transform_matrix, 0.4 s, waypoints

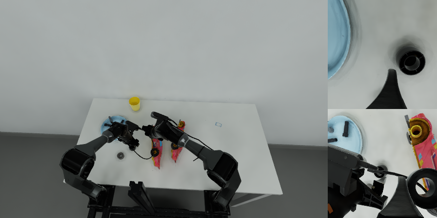R 278 42 200, 34 27 -90, -16 -93 -34, 45. L 275 182 72, 10 -6 -99, -45 -89 1, 62. Camera -134 -39 1023, 57 3 -82, 5 -100 -1
right matrix: 0.926 -0.164 0.339 0.278 -0.264 -0.925 0.273 0.042 0.269 -0.343 -0.900 0.200; gripper: 0.045
left matrix: 0.885 -0.454 0.104 0.275 -0.450 -0.891 -0.062 0.182 0.121 0.008 -0.993 0.072; gripper: 0.062

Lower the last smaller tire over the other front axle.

right matrix: 0.826 -0.002 0.563 0.309 -0.051 -0.996 0.071 0.048 0.561 -0.087 -0.823 0.167; gripper: 0.034
left matrix: 0.887 -0.450 0.101 0.275 -0.447 -0.893 -0.051 0.182 0.113 0.000 -0.994 0.070
